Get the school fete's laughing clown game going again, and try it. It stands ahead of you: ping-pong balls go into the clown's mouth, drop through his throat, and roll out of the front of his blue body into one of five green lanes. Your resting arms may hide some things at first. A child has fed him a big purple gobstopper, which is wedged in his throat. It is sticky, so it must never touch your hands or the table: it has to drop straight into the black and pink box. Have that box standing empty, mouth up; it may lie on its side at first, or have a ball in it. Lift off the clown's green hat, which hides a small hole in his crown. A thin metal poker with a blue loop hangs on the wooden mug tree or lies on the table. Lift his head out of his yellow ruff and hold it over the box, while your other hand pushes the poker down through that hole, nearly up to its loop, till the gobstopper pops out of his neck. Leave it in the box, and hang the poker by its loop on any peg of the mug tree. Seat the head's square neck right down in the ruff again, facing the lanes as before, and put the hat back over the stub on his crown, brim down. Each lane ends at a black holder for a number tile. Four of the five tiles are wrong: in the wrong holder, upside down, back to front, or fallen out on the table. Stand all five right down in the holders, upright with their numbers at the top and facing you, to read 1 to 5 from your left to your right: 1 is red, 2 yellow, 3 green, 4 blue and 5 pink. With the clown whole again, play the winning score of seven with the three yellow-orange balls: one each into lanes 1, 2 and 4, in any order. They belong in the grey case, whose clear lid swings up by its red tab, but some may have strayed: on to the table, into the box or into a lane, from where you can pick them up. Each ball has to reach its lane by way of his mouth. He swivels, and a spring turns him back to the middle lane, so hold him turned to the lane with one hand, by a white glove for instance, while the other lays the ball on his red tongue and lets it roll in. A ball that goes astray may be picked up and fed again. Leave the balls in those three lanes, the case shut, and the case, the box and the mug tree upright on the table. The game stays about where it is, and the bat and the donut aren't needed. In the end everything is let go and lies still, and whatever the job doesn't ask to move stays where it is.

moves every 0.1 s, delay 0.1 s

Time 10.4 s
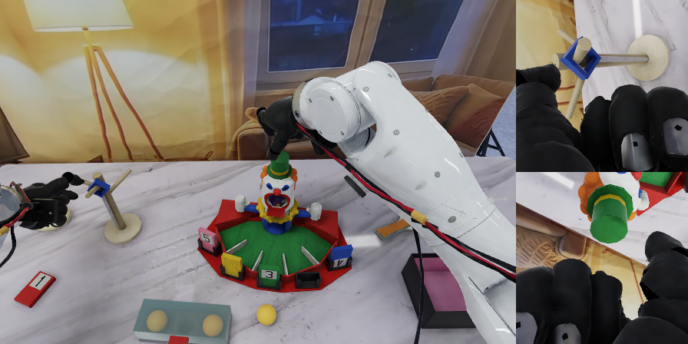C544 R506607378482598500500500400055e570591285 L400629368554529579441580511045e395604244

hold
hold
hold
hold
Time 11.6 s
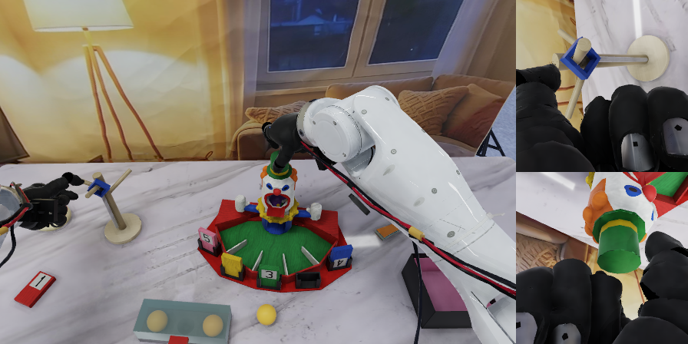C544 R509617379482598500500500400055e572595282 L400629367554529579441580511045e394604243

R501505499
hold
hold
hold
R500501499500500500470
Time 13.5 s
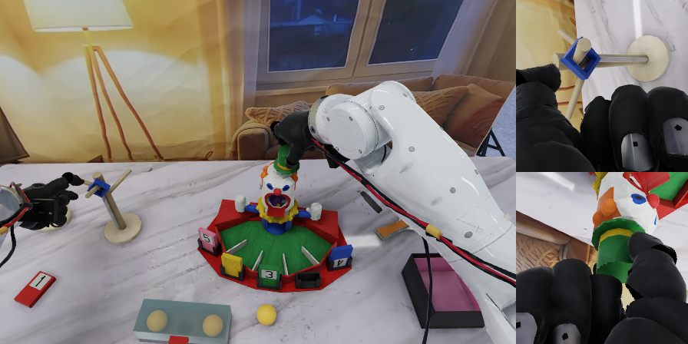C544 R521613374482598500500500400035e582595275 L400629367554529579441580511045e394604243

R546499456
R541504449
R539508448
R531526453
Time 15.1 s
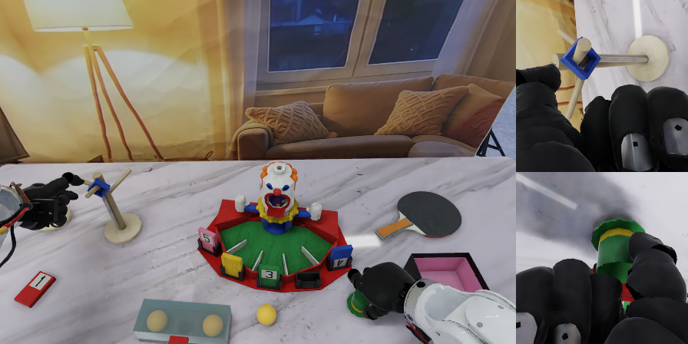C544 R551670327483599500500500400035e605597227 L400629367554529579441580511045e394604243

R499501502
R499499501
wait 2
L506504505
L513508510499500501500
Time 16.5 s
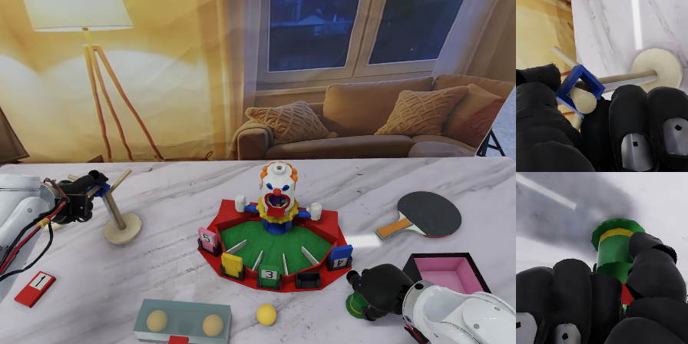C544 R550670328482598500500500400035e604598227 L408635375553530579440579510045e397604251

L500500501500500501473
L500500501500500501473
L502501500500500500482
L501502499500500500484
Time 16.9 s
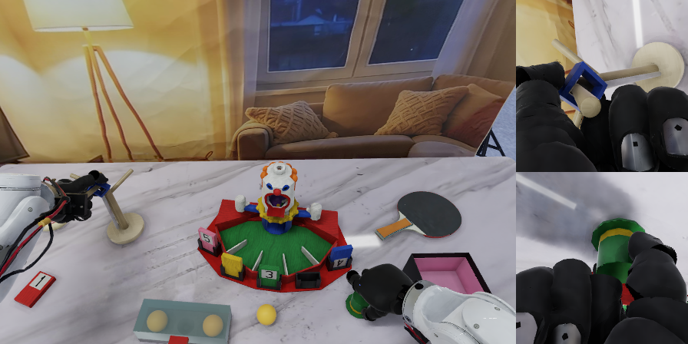C544 R550670328482598500500500400035e604598227 L408635375553531579439579510036e397604251

L501501499500500500485
L501501499499500500485
hold
hold
hold
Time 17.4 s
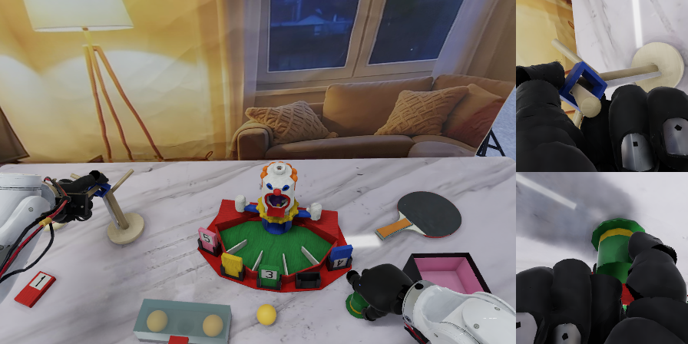C544 R550670328482598500500500400035e604598227 L408635375553531579439579510035e398604251

hold
R500500500500500500540 L501495495
R500500500500500500540 L502490490
R497489500500500500536 L501486482501500500488
R495477500500500500520 L498483477501500500489e485494478
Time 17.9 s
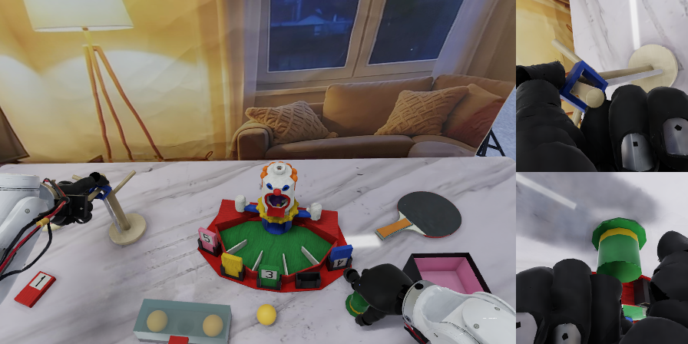C544 R550668328482598499500499400078e605597227 L410632371554531579440579510032e396604248

R502466488503504504508 L496484473501500501489e481491475
R500500500500500500500 L500500500500500500490
R500500500500500500500 L500500500500500500490
R499492502501502503500 L498496497
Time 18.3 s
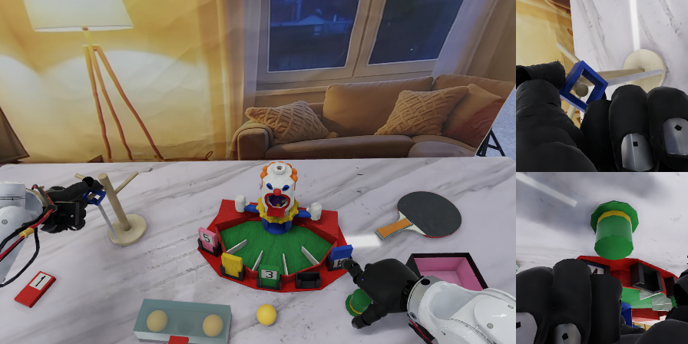C544 R549663327480598501497500400086e607595226 L410631366555531578441581509032e393603243

R502492500 L496494497
R501501498 L497496501
R501501499 L497496501
R501501498 L497496501
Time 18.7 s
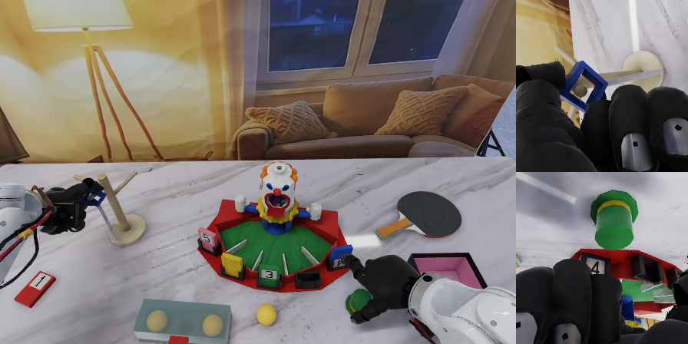C544 R549660327479598503497502400086e607593225 L410630365554531578441580510032e393603242

R506497488502504503500 L498491495
R511492479503508506500 L500486489
R517487465504512511500 L500484480
R520481458506516515500 L500484474e483488477
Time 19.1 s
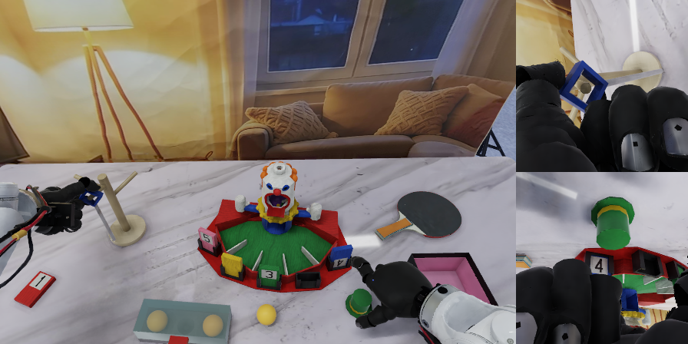C544 R553655322469594512485507401086e609589217 L410626361554530579441580510032e391602239

R509481473507518517500 L504474472501502501490
R495481492507519518500 L509464472501504501490
R482476516508520520500 L515449482502506500490e470462494
R474474529509520520500 L519440491503508500490e468455506
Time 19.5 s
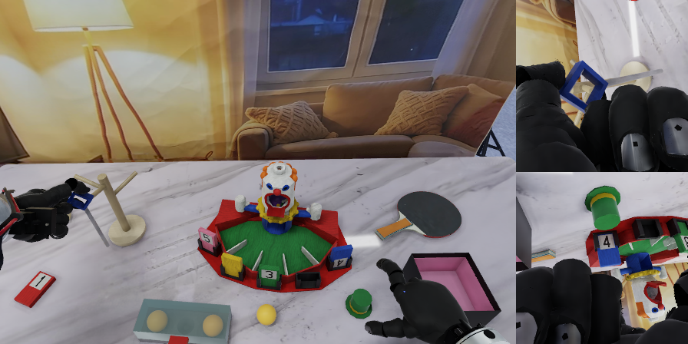C544 R552646319451580535453510412086e602592205 L416610350560528575444582514032e382591234

R468471539510519520500 L520434497504509501490
R465471542509518519500 L522433497504509500490
R463476548508515516500 L523432497505509500490e481453515
R460480552507512513500 L523433497505509500490e483450515
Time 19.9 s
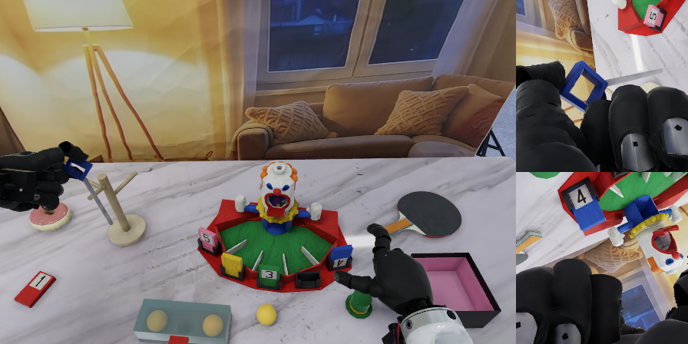C544 R540637334445563555433505426086e586608209 L425587348569524568449583523032e374578238

R461484555506510511500 L533442496504511500490
R461485555505509509500 L542449496505512499490
R462486554504508508500 L555465495506513498490
R462486552505507508500 L561478494506514498490e509502532
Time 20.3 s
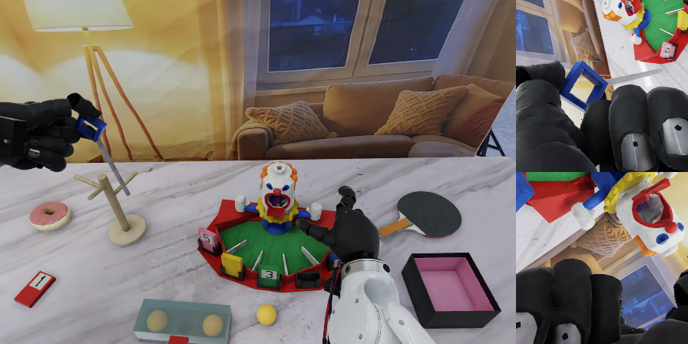C544 R526632355446552566423500437086e566620225 L441569346580520557455582535032e373568247

R471489541504506506500 L569491492504515497490e514509535
R478493531502504505500 L568495493504514497490
R489497516501502502500 L569498492504515497490
R496498506 L570498491504515496490e523509536
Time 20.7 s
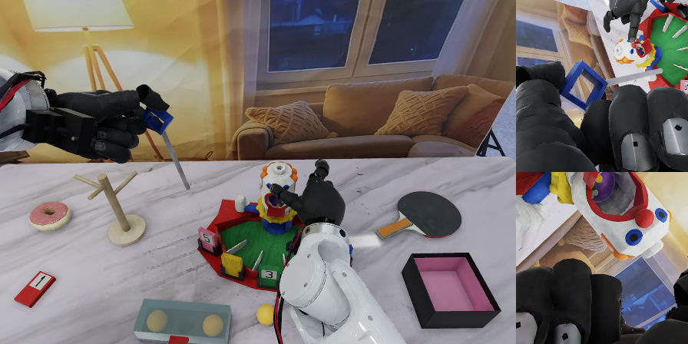C544 R517629368447545571419497442086e554622237 L469567343590514541467582547032e380572261

L570499491504515496490e523502535
L567500492504514498490
L568500493503514497490
L569501493502514497490
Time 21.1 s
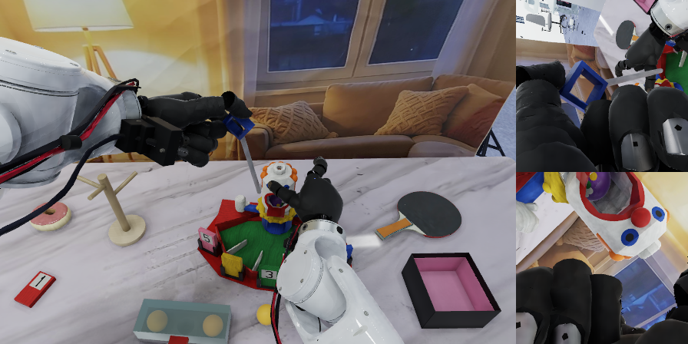C544 R517629368447546572419497442086e553622238 L496567340597507522481580557032e391575275

L568504493502513497490e533494532
L568505493502512497490e532487530
L566507495503511499490
L567508495503510498490
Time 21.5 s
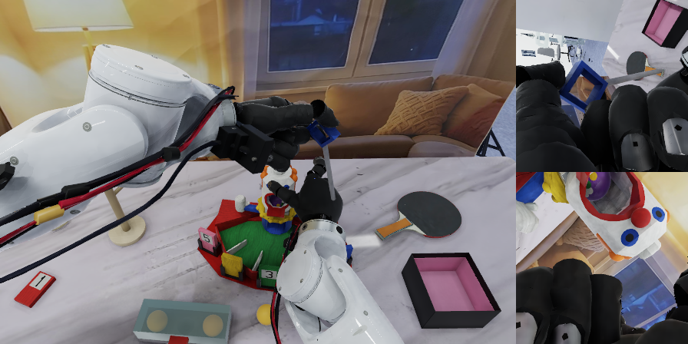C544 R517629368447546571419497442086e553622239 L524569337600503505495578562032e406575287

L567509494502510498490
L567511494501510499490e544486522
L566510495502509498490e545483519
L563509497503509499490
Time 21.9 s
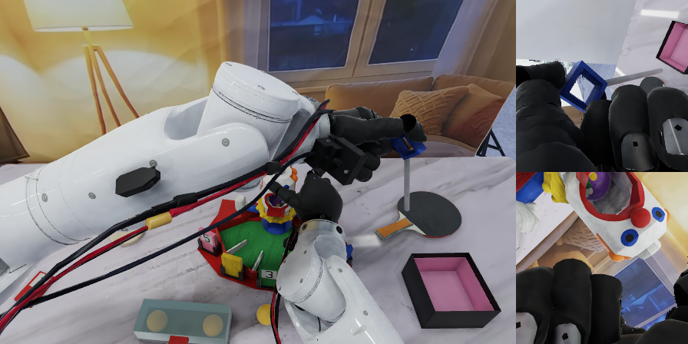C544 R517629368447546571419497442086e553622239 L551572335600499491506576564032e424573295

L550508497502507500490
L537506499502505500490
L519503501
L506501501
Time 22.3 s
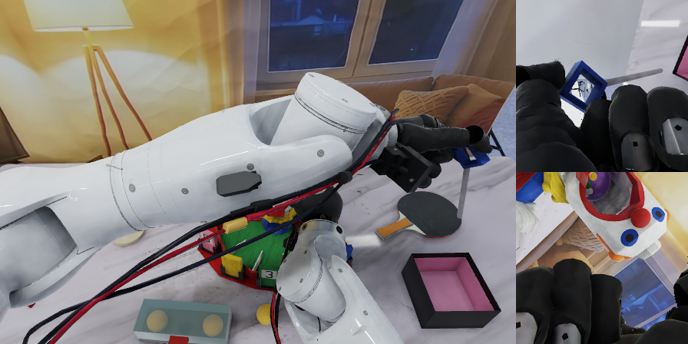C544 R517629368447546571419497442086e553622239 L567575333599499483512575565032e437570299

L500499502
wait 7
R496508505
R493515509
R490520512
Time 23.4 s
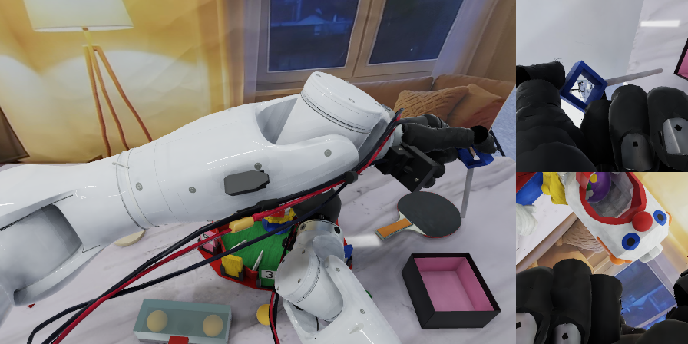C544 R515631370447546572419498442086e551621240 L567575334599499483512575565032e438570299

R489521514
R489516512
R489511509
R493504505
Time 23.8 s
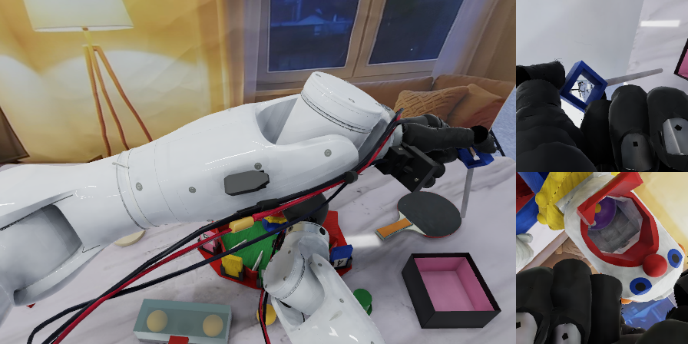C544 R511638374447546572419498442086e547621244 L567575334599499483512575565032e438570299

R497501502
hold
hold
hold
R500500500500500500461
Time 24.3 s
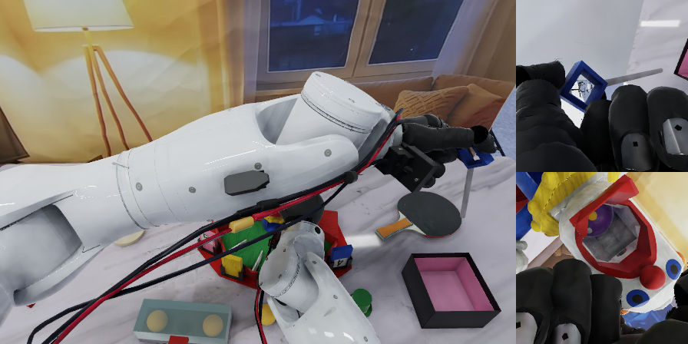C544 R510638375447546572419497442086e546620245 L567575334599499483512575565032e438570299

R500500500500500500461
R500502500499500500481
R500503499499500500482
R500503499499500500482
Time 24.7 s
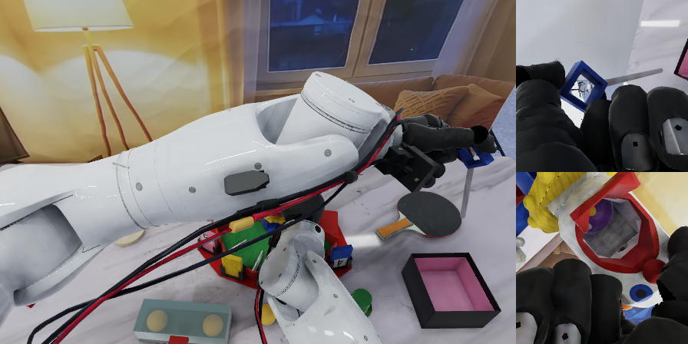C544 R510637375448545572419498442069e546620246 L567575334599499483512575565032e438570299

R500503499499500500482
R500503499
R500503499
R500503499
R500503499
R500494499
R500486499
R500473498
R502464497
R516474477502500499490
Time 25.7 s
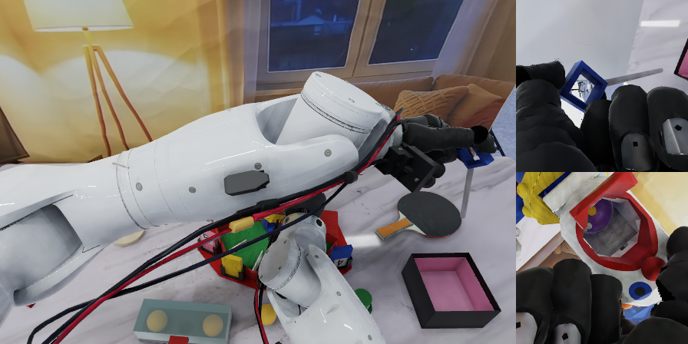C544 R510630374447547571419496442068e549621242 L567575334599499483512575565032e438570299

R530488457502501497490
R538501446501502495490
R538503445501502495490
R543503447501502495490
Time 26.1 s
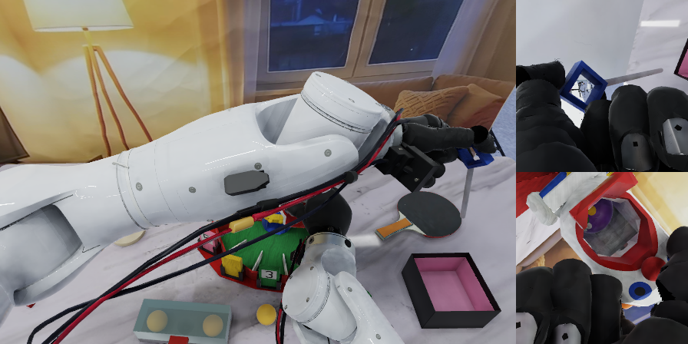C544 R523628355451549572418502443068e560621227 L567575334599499483512575565032e438570299

R546504450501502495490
R552504456501502494490
R556505461501502494490
R559505464501503493490
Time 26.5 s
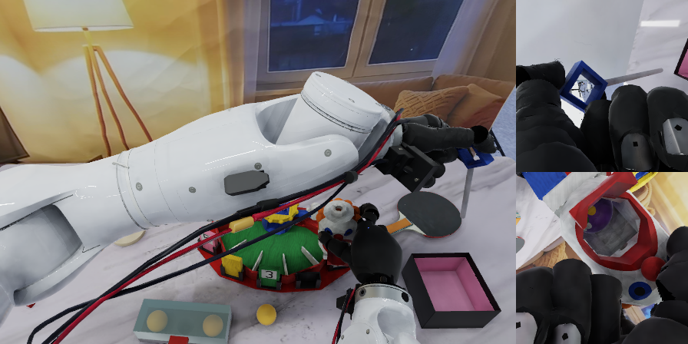C544 R543631337456551574417508445068e573614208 L567575334599499483512575565032e438570299

R559505464501503492490
R560505469501503492490
R562505474500503492490
R563505490501503492490
